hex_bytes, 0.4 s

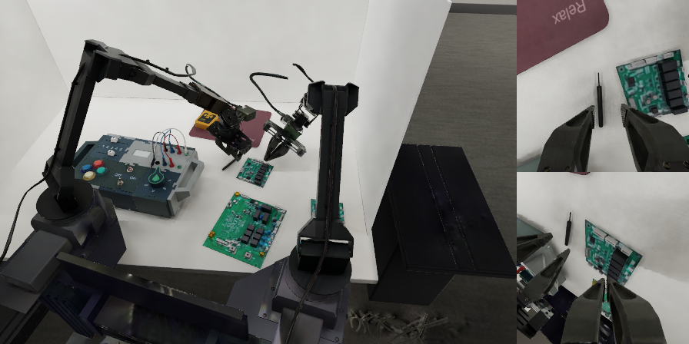R 26 765 793, -61 75 -26, 79 58 -21, 0. L -81 776 817, 11 99 12, 75 0 -66, 32. Camera 819, 0 72 69, 100 0 0

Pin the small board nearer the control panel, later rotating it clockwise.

82E83F851800800800FFF80080080080080080089A
